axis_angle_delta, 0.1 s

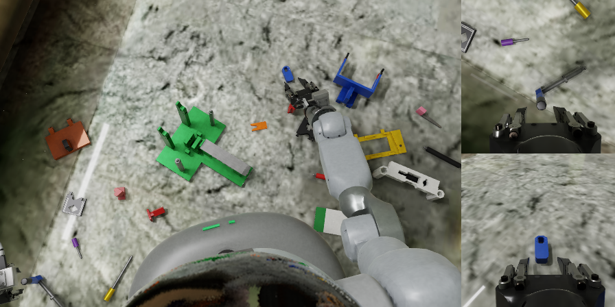R 609 -310 22, 78 9 -62, 12 -99 1, 46. L 163 550 129, 2 8 -100, -100 -8 -2, 43. Camera 115 -5 1261, 24 -5 -97, -20 -98 0

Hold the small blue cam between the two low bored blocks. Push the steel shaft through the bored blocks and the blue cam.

right position: 0.9 0.3 -0.8; rotation: 0.05 0.98 0.18 0.4; gripper: 3.3
left position: -0.2 0.1 -2.0; rotation: -0.02 0.56 -0.83 0.8; gripper: 4.2
